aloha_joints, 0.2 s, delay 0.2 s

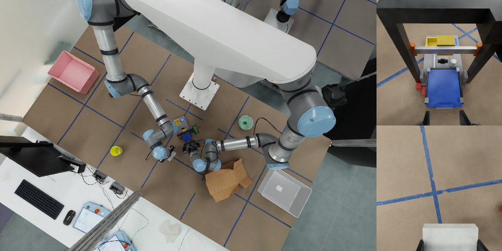R joints 38 -24 60 -82 117 165, 579 60 119, 2 10 -99, -98 18 -1, 78. L joints -41 -122 -79 -130 -145 53, 429 152 70, -31 -42 -85, -80 60 0, 50. Camera 445 151 1362, -10 -6 -99, -50 87 0
[-0.719, -2.132, -1.375, -2.262, -2.535, 0.921, 0.57, 0.657, -0.422, 1.042, -1.431, 2.041, 2.871, 0.89]

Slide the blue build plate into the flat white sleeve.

[-0.689, -2.144, -1.337, -2.308, -2.509, 0.897, 0.18, 0.657, -0.422, 1.042, -1.431, 2.041, 2.871, 0.76]
